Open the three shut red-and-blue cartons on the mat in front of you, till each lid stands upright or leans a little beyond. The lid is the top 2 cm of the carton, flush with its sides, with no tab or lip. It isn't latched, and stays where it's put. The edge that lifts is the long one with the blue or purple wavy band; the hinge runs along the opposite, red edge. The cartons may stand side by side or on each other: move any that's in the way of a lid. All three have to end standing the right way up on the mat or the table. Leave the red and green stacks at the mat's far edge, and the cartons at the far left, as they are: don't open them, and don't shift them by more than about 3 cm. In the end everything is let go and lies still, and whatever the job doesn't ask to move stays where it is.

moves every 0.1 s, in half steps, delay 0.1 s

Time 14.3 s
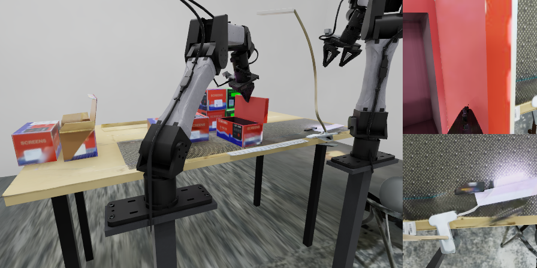C515 R638492488483590540592500538094 L547525474526588539583459537000

L498504502
hold
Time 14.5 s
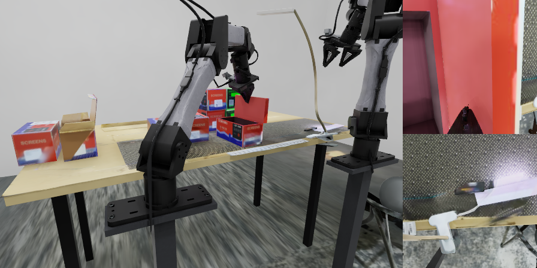C515 R638492488483590540592500538094 L547525474526588539583459537000

hold
L506500508504498499500
L515500514507498497500
L521500515509500496500
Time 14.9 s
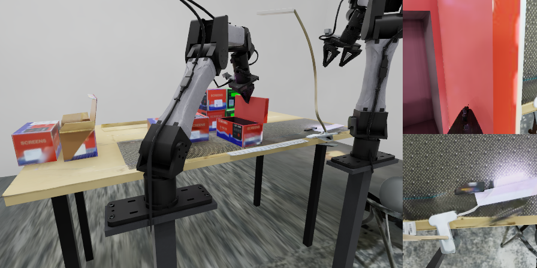C515 R638492488483590540592500538094 L547526474526588539583459538000

L527498518511500496500
L525494518511500496500
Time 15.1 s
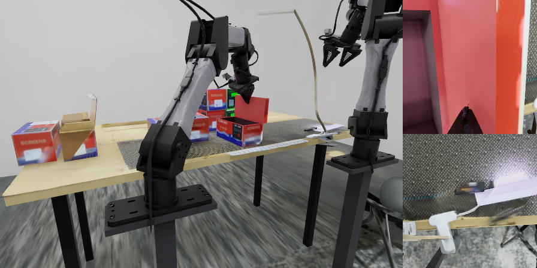C515 R638492488483590540592500538094 L548526474526588539583459538000

L521496515511500496500
L517494514511500498500
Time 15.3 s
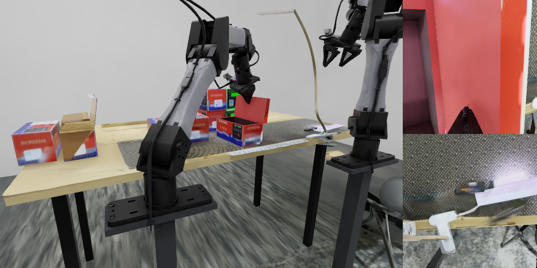C515 R638492488483590540592500538094 L549527474526588539583459538000

L513490515511500498500
L511492513509500498500
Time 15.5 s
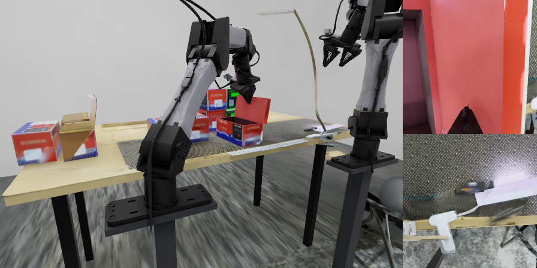C515 R638492488483590540592500538094 L549526475526588540583458538000

L512492511509500498500
L510494510508500500500
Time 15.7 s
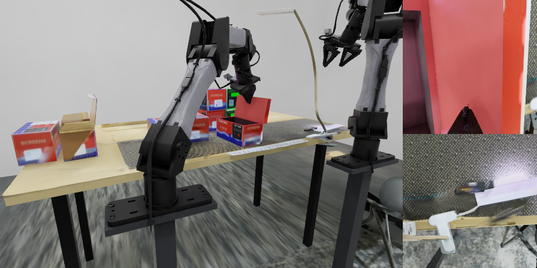C515 R638492488483590540592500538094 L550526476527587541582457537000

L507496506
hold
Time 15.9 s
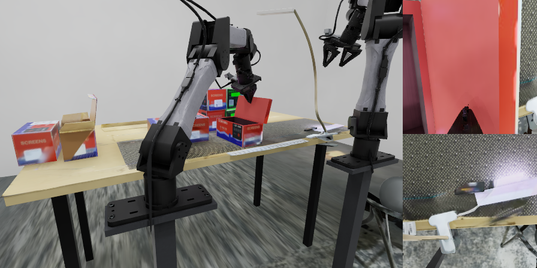C515 R638492488483590540592500538094 L551525476527586543582456536000

hold
L496502499
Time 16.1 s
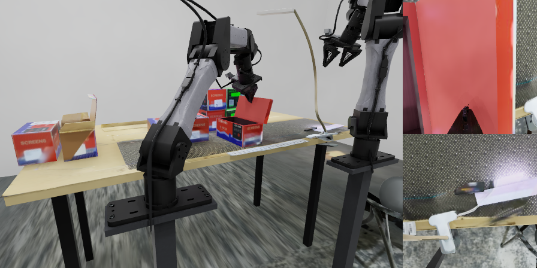C515 R638492488483590540592500538094 L551526477527586544582456536000

hold
hold
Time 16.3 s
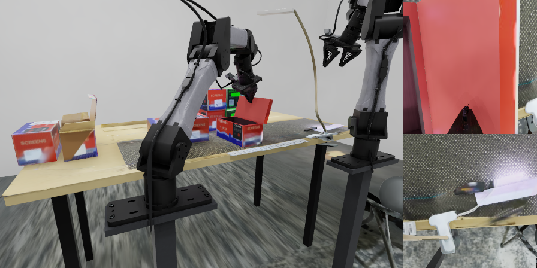C515 R638492488483590540592500538094 L551526477527586544582456536000

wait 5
L473486492
L448474486496498499500
L397476485492494500500
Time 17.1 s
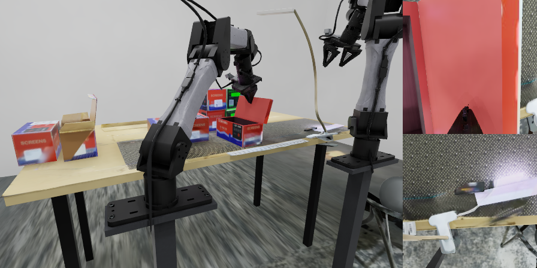C515 R638492488483590540592500538094 L550529475525588541583459537000

L354460492492490498500
L323454495492488498500
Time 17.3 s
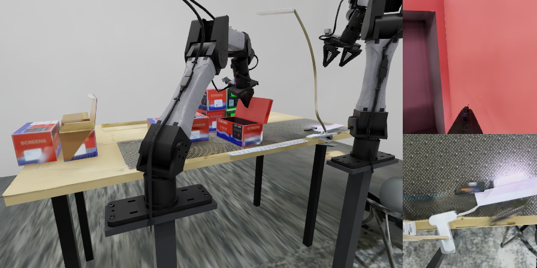C515 R638492488483590540592500538094 L541530475523590538582461542000

L319456494492488498500
L330472482487492501500
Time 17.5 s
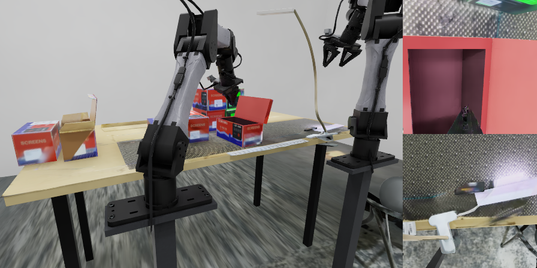C515 R638492488483590540592500538094 L524527478520590540579462549000

L342486472484496500500
L345490467481496502500
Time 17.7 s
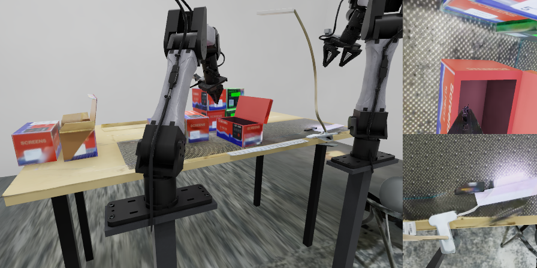C515 R638492488483590540592500538094 L510527478517591537577464553000

L344490465479496501500
L342488466479494501500
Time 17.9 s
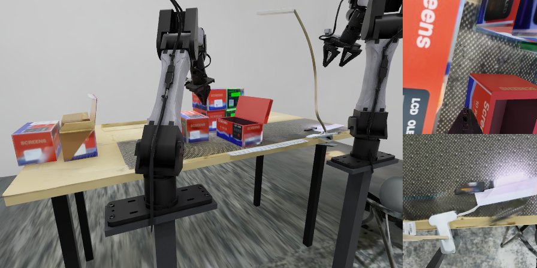C515 R638492488483590540592500538094 L496528477514593533575468558000

L342486472482494500500
L380502477482498500500
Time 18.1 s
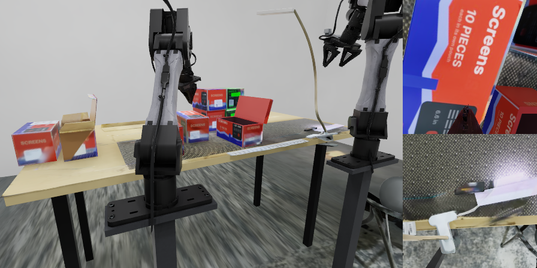C515 R638492488483590540592500538094 L482524477511593534572469562000

L416522471478502497500
L468526470480506496500
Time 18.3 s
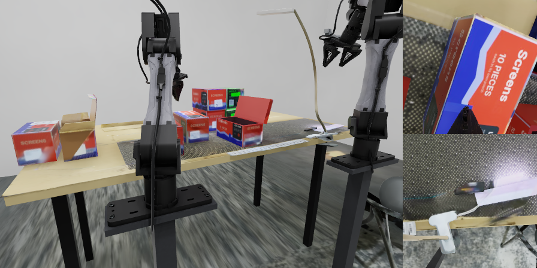C515 R638492488483590540592500538094 L471525477509594533570471565000

L500516473485510495500
L509504477491510494500
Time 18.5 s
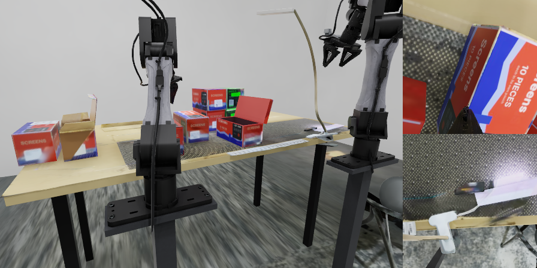C515 R638492488483590540592500538094 L470527476509595529570473566000

L510502484493508494500
L509502486493506494500
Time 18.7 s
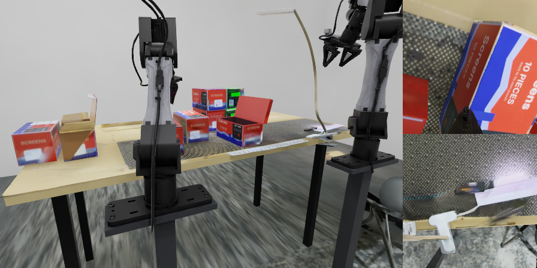C515 R638492488483590540592500538094 L470526476509595529571473565000

L507502485493506494500
L507502489495504495500
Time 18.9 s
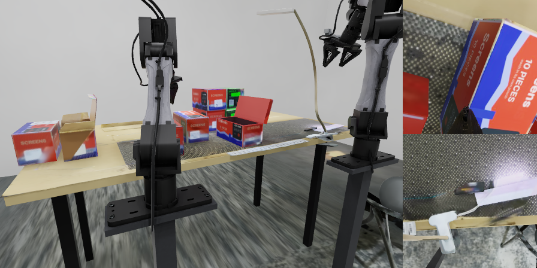C515 R638492488483590540592500538094 L471526475510595528572473565000

L504506493497504497500
L501506496
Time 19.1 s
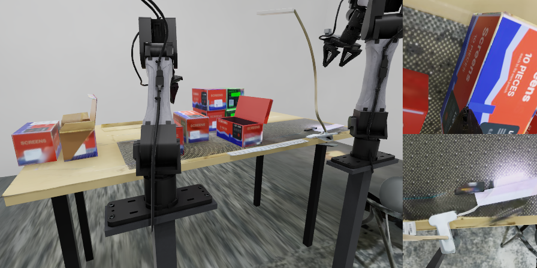C515 R638492488483590540592500538094 L471526474512596527572473564000

L500506498
L500506498
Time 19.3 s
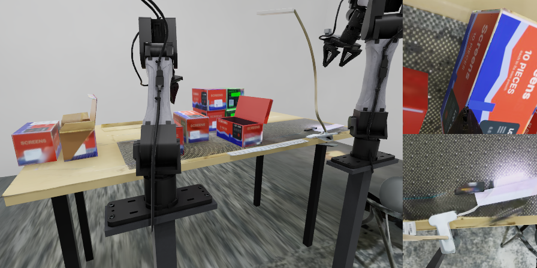C515 R638492488483590540592500538094 L472526474512596527573473563000

L500506498
L498506500
L498506500
L498504500
L500504500
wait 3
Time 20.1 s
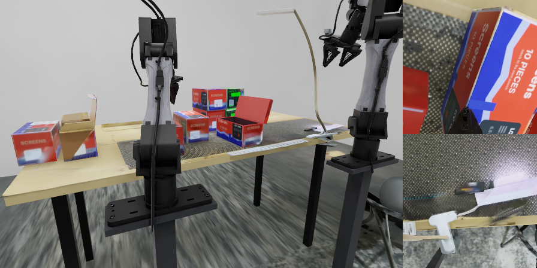C515 R638492488483590540592500538094 L472526474512596526573473563000

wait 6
L495518505
L490536510
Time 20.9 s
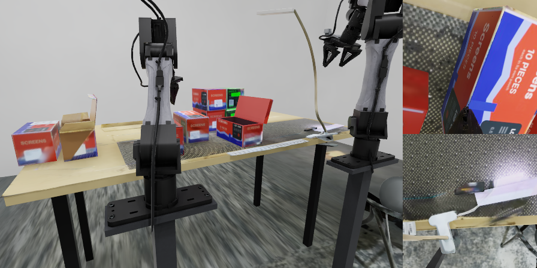C515 R638492488483590540592500538094 L472527474513596525573474564000

L491560510496500499500
L492566519496500499500
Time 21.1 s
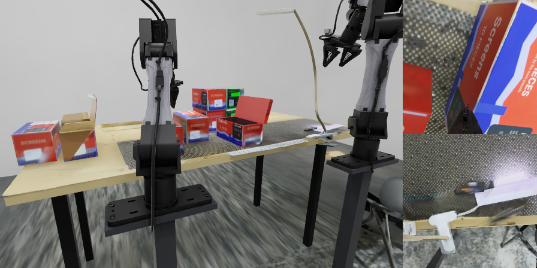C515 R638492488483590540592500538094 L472533472513597520572477565000

L493578521494500501500
L496592520490500500500
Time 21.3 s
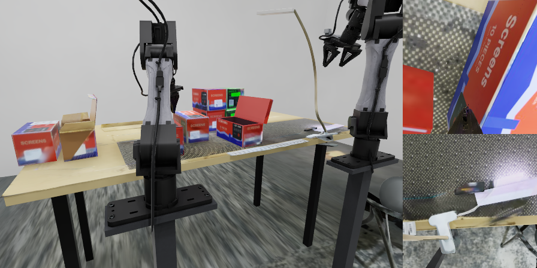C515 R638492488483590540592500538094 L472539473514598518572478565000

L498574516
L498546516
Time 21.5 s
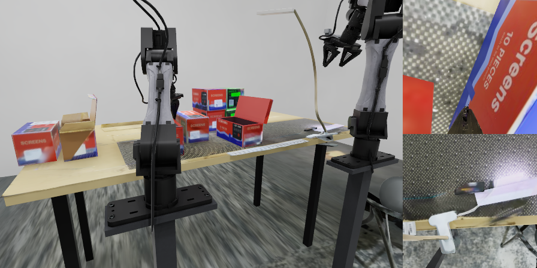C515 R638492488483590540592500538094 L472548473514598512572481567000

L504514517508500502500
L512496521510500502500
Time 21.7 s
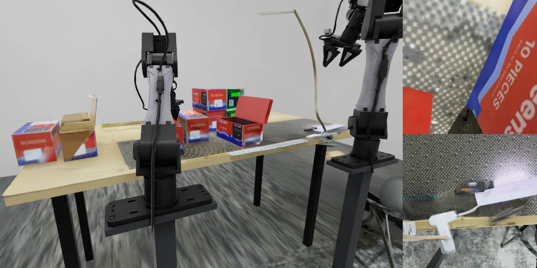C515 R638492488483590540592500538094 L472550474515598512572481567000

L516492520508500502500
L522486521508500502500
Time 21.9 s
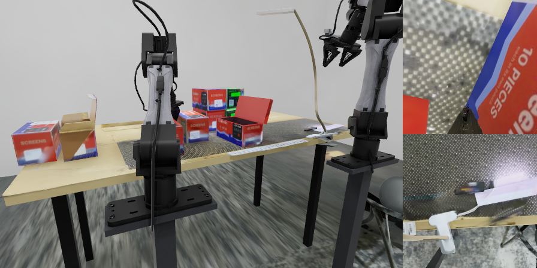C515 R638492488483590540592500538094 L472551474515598513572480566000

L530476523506500501500
L533464528508500502500
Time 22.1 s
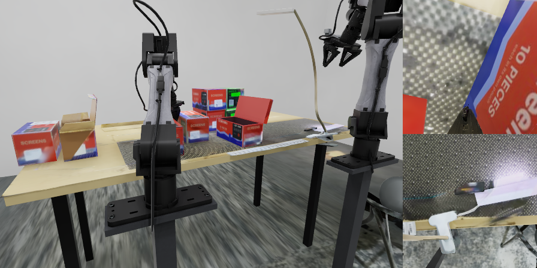C515 R638492488483590540592500538094 L473551475514598513573481566000

L533450526510498500500
L542442522513500497500
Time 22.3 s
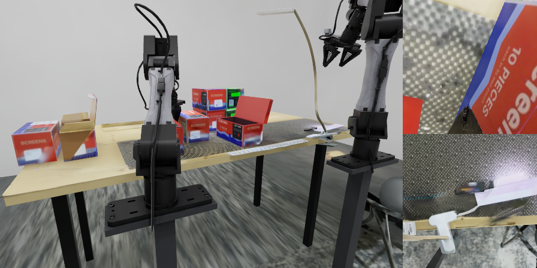C515 R638492488483590540592500538094 L473549476513598514572481566000

L547434521518500492500
L550424522526502485500
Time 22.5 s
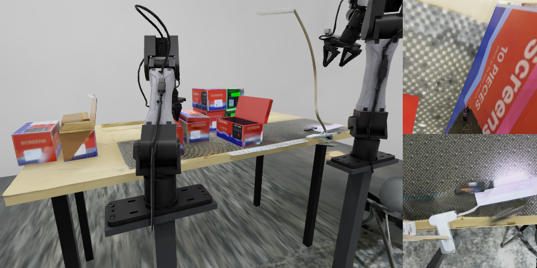C515 R638492488483590540592500538094 L474547477513598515572481566000

L558406525535504479500
L567384530545506473500
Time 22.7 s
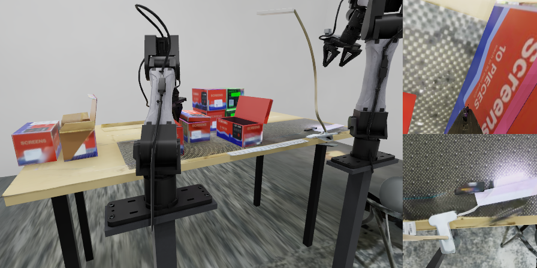C515 R638492488483590540592500538094 L475548476515598515571479567000

L577364540551506475500
L585356550553506475500
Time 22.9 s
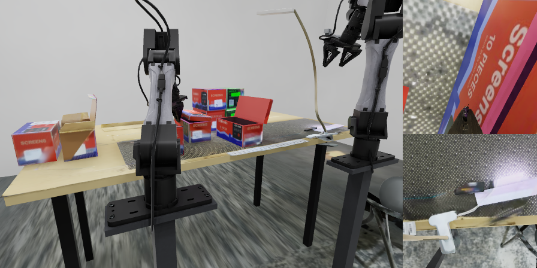C515 R638492488483590540592500538094 L478543476519596521570472565000

L600370558551508475500
L611386560549508474500
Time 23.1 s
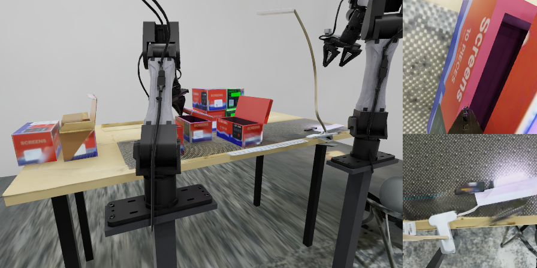C515 R638492488483590540592500538094 L481536479522593529570465563000

L618408558540508476500
L619422554533508481500
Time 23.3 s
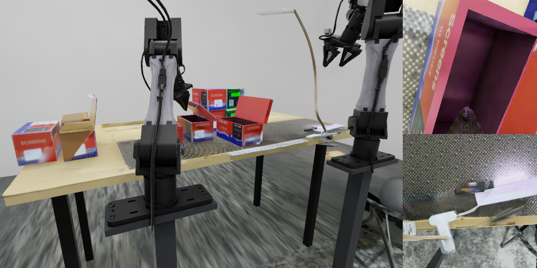C515 R638492488483590540592500538094 L488534482526590534569458559000

L594430546525504487500
L566436546523500491500
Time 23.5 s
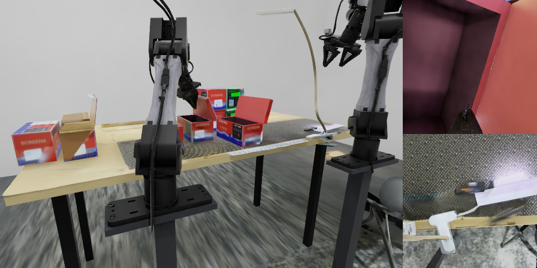C515 R638492488483590540592500538094 L497531484530588536570454555000

L536452539520496492500
L519470525513496495500
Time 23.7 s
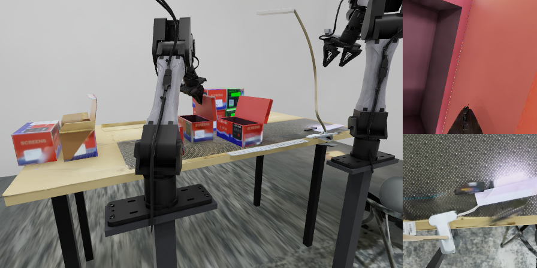C515 R638492488483590540592500538094 L500528486530587540569451554000

L514476520511498496500
L512478519511500496500
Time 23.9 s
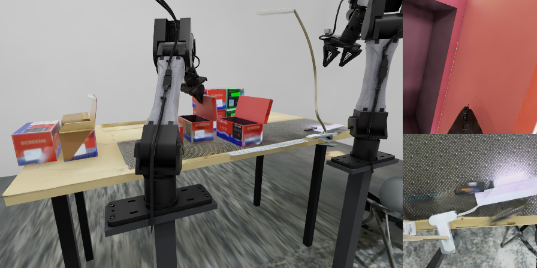C515 R638492488483590540592500538094 L500528486530586540568451554000

L512476519511500496500
L512478519511500496500
L512478519511500496500
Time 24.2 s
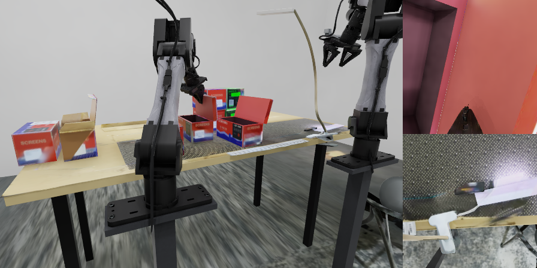C515 R638492488483590540592500538094 L500528486531586540568451554000

L511478517511500496500
L509482512509500498500
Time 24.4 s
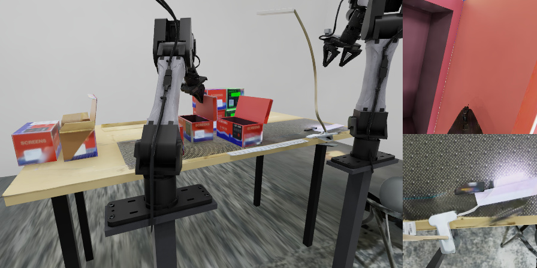C515 R638492488483590540592500538094 L501527487531585542567449554000

L506486508
L503488503
